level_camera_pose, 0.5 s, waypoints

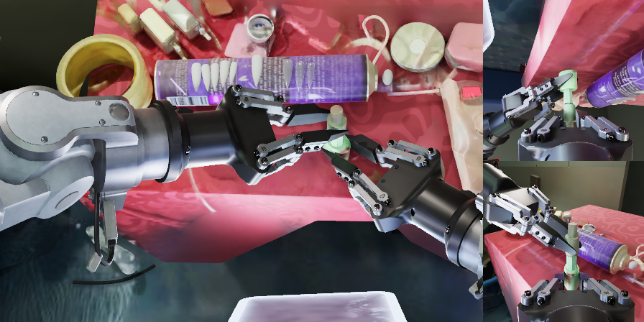R 32 689 289, -65 40 65, 71 0 71, 22. L 33 635 288, 85 45 27, -30 1 95, 18. Camera 704, -9 93 37, 100 10 0
R508672322435540565571500571022 L508659322585545527470501595018

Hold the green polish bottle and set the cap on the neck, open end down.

R508672322435540565571500571000 L509662322585545526470500595000
